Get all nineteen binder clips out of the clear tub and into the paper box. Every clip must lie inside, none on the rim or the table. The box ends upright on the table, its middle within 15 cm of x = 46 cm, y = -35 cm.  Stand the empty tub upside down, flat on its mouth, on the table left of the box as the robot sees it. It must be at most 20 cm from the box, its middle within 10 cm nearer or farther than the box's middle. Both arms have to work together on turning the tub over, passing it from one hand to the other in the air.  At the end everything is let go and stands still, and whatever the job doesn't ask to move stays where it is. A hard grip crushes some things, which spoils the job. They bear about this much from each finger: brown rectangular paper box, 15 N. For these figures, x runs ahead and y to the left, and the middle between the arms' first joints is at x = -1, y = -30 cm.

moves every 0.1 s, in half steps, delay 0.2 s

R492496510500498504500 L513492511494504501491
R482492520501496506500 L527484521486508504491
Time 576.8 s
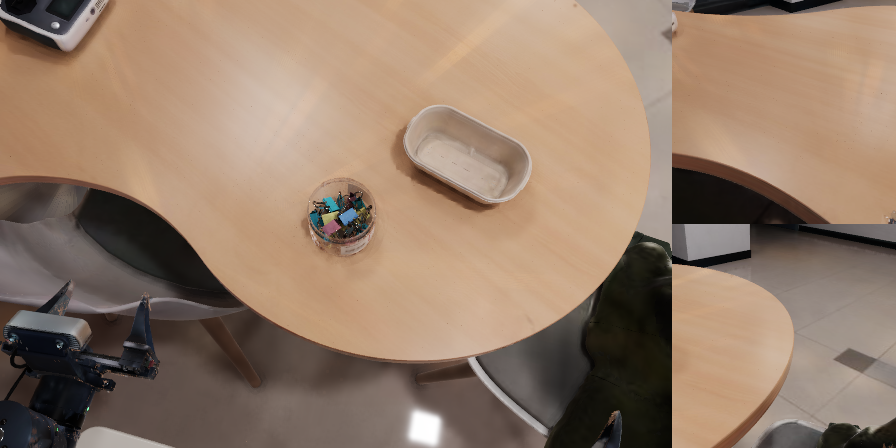C568 R579649249532509594595500468088 L427655290516519597598505483088

R474482527504496511500 L546468531484510505486
R474472527510498513500 L558462538482512506491
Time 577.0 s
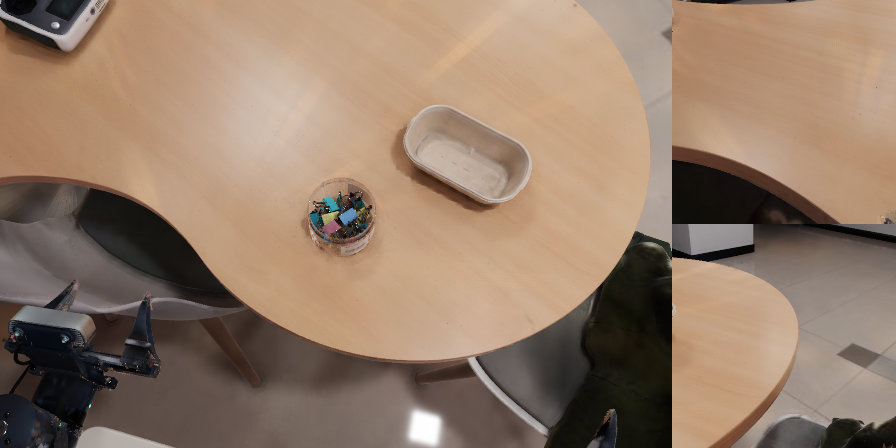C568 R577651251530512595595501470088 L428656291517524596598505481082

R483476519509500511500 L542472528489506504495
R480478521509500511500 L545478524488506503491
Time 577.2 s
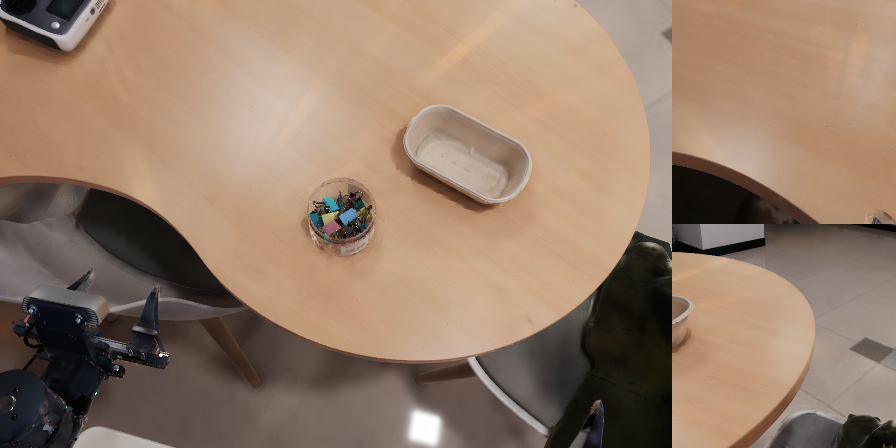C568 R574650253527513595596503472088 L433654294521531593597506476074

R471480526508500514500 L555484526482508506491
R470480527508498514500 L558486526480510505495
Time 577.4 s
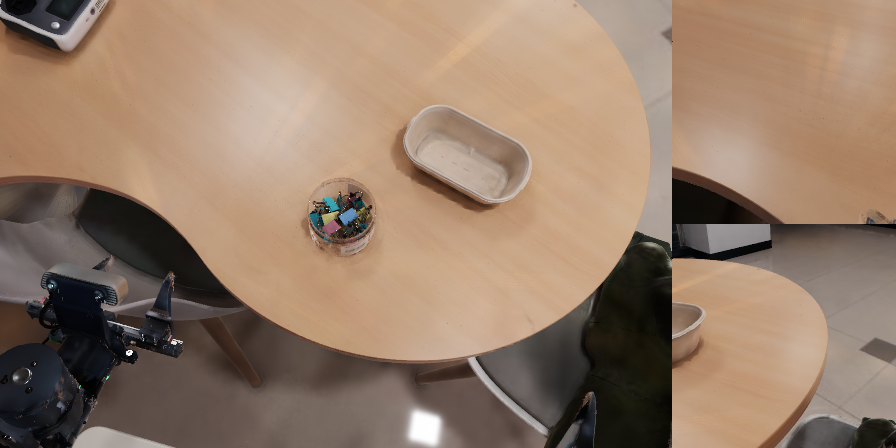C568 R572649255526513596596506473088 L438651296523536590596507473070

R470478527509500515500 L558492523478508506490
R464480529508498516500 L564496522476510507491
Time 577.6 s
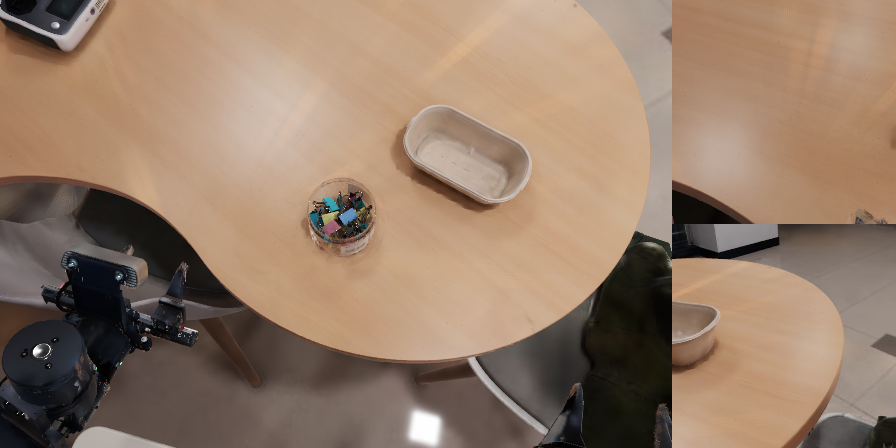C568 R569649258524514596596510475088 L444650299525542587595507469063

R465482528509498515500 L563496520478510506495
R467484527509498515500 L565500519478510506491
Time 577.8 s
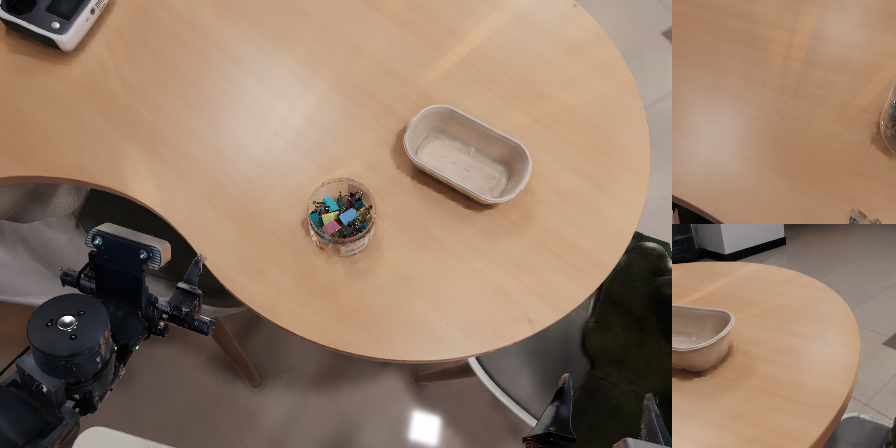C568 R566649260522514596596513476088 L449649301527549583594507465057

R463484527508498516500 L570504519478510506491
R463484527508498516500 L566506517478510506495
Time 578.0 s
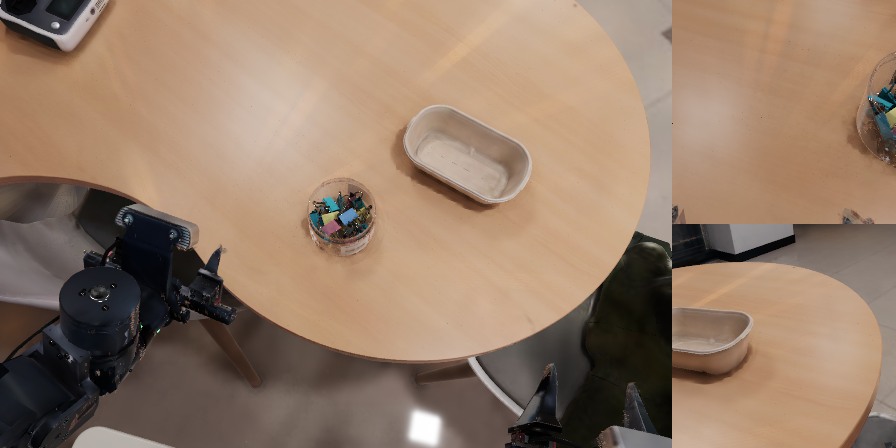C568 R562648263520514597596517478088 L456649304529555578592506462053

R463488527508498516500 L565510515476510507490
R463490524508498516500 L565510515476512507491
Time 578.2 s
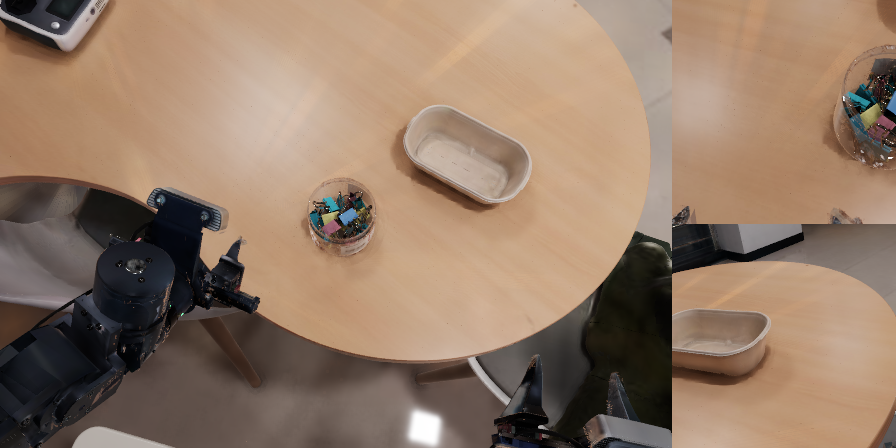C568 R558648265518515597596521479088 L462649306530561574591506458047

R467488522508498514500 L560512511478512506495
R479488515506500510500 L538510505486508504500
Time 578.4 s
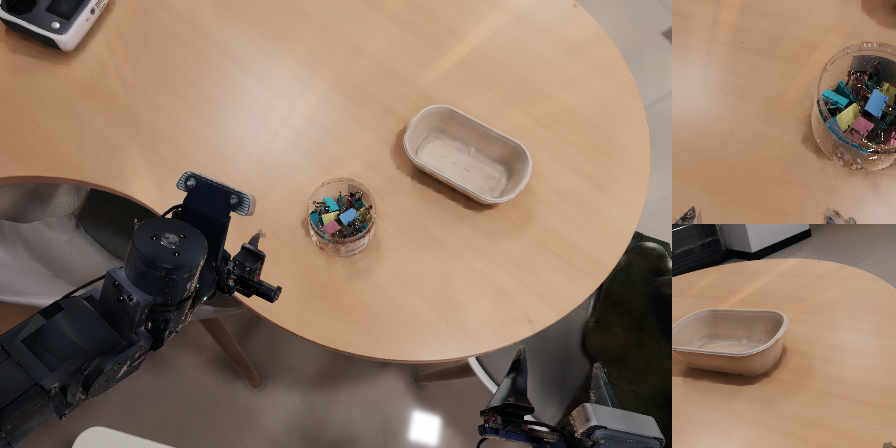C568 R554649268516515598595525481088 L468650308531566568589505455041

R482488513506500510500 L530510503488506503491
R481492511505500509500 L526512505488504503491
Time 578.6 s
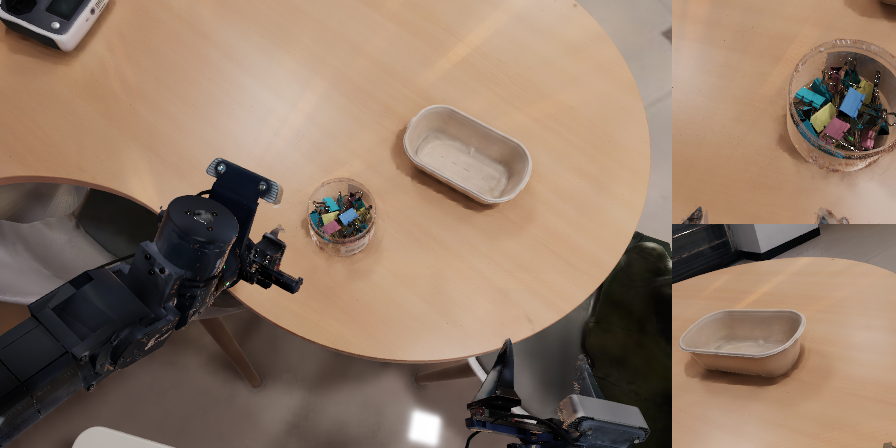C568 R551649270514514598594528482088 L474651309532571563587504451038

R481492511505500509500 L529510506488504503495
R487492510505502509500 L523510503490504503500
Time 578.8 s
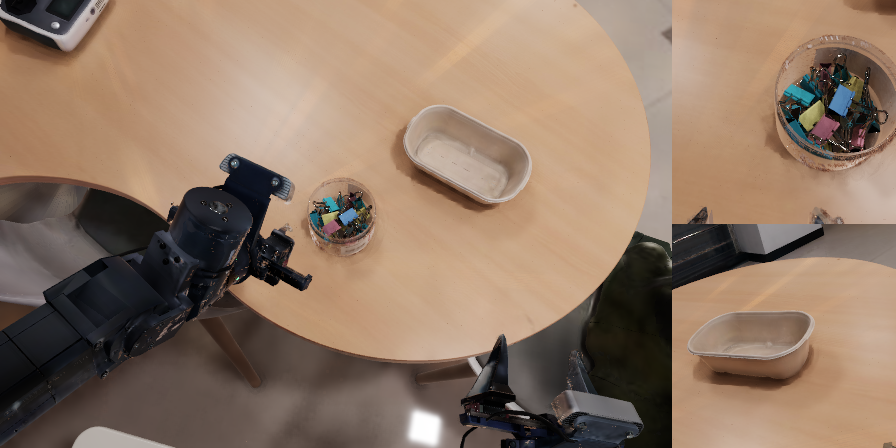C568 R549648271513514598594530483088 L476652310532573560586503450032

R491490508504502507500 L518506503492504502500
R490492506504500507500 L515506502492504502500
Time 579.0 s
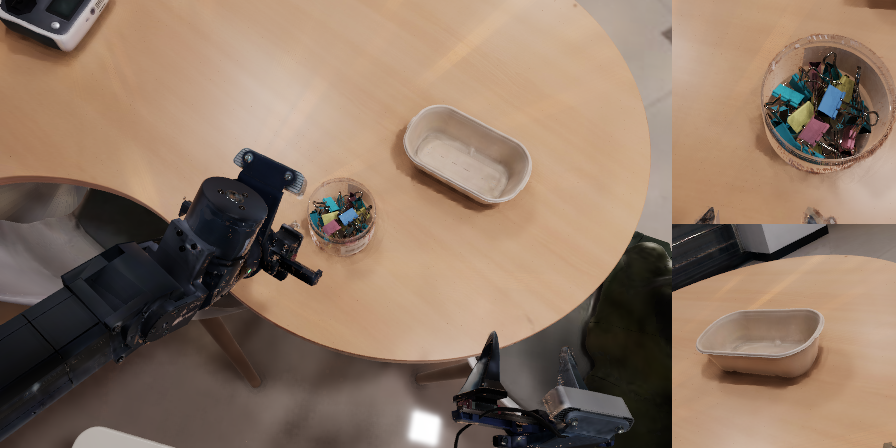C568 R547649272512514598594531484088 L479653310532576557586502449030

R490492506503500505500 L515506502494504501500
R490494506503500505500 L514506501494504501500
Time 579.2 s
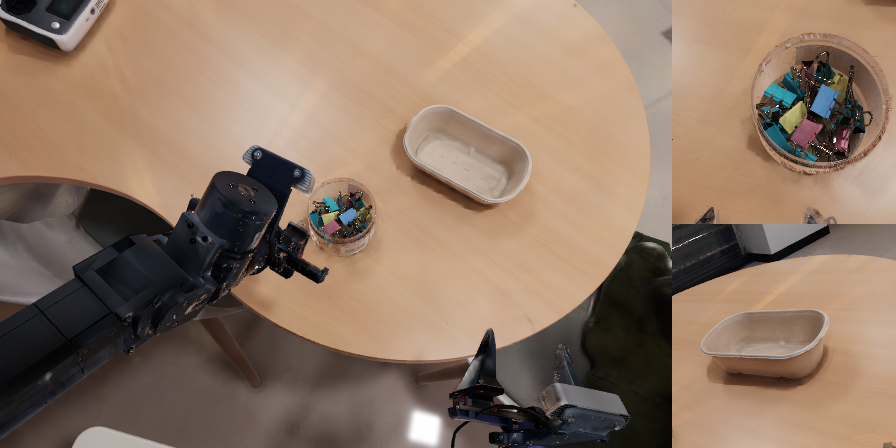C568 R547649273512514598593533484088 L480653311532577555585502448030

R491492508503500505500 L514506501494504501500
R496494505503502505500 L510502501
